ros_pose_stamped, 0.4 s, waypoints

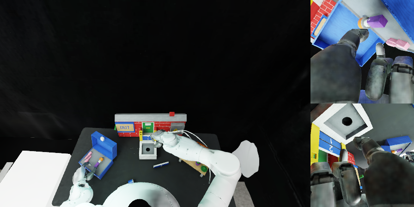R 503 -44 184, 5 16 -99, -97 -21 -8, 21, tips -50 -77 197, -47 -105 196, -26 -72 102, -8 -80 92, 10 -88 83. L 361 374 89, 67 -29 -68, 43 90 4, 25, tips -44 80 192, -44 114 192, -23 77 100, -6 82 91, 13 89 80. Camera -47 -36 1183, 68 -1 -73, 2 -100 3
right_pose: {position: {x: 0.5029, y: -0.0443, z: 0.1839}, orientation: {x: -0.778, y: 0.622, z: 0.031, w: 0.076}}
right_gripper: {position: 0.0206}
right_thumb: {thumb_x: -0.0502, thumb_y: -0.0765, thumb_z: 0.1974}
right_index: {index_x: -0.0470, index_y: -0.1047, index_z: 0.1962}
right_middle: {middle_x: -0.0261, middle_y: -0.0719, middle_z: 0.1023}
right_ring: {ring_x: -0.0082, ring_y: -0.0798, ring_z: 0.0917}
right_little: {little_x: 0.0097, little_y: -0.0876, little_z: 0.0830}
left_pose: {position: {x: 0.3609, y: 0.3744, z: 0.0892}, orientation: {x: 0.212, y: 0.892, z: -0.071, w: 0.393}}
left_gripper: {position: 0.0248}
left_thumb: {thumb_x: -0.0440, thumb_y: 0.0805, thumb_z: 0.1920}
left_index: {index_x: -0.0437, index_y: 0.1140, index_z: 0.1921}
left_middle: {middle_x: -0.0230, middle_y: 0.0771, middle_z: 0.0999}
left_ring: {ring_x: -0.0057, ring_y: 0.0824, ring_z: 0.0906}
left_little: {little_x: 0.0133, little_y: 0.0888, little_z: 0.0800}

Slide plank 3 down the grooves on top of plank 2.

right_pose: {position: {x: 0.4237, y: -0.0961, z: 0.0826}, orientation: {x: -0.807, y: 0.589, z: -0.018, w: 0.037}}
right_gripper: {position: 0.0225}
right_thumb: {thumb_x: -0.0498, thumb_y: -0.0772, thumb_z: 0.1971}
right_index: {index_x: -0.0467, index_y: -0.1040, index_z: 0.1959}
left_pose: {position: {x: 0.3609, y: 0.3746, z: 0.0893}, orientation: {x: 0.212, y: 0.892, z: -0.071, w: 0.393}}
left_ring: {ring_x: -0.0057, ring_y: 0.0824, ring_z: 0.0905}
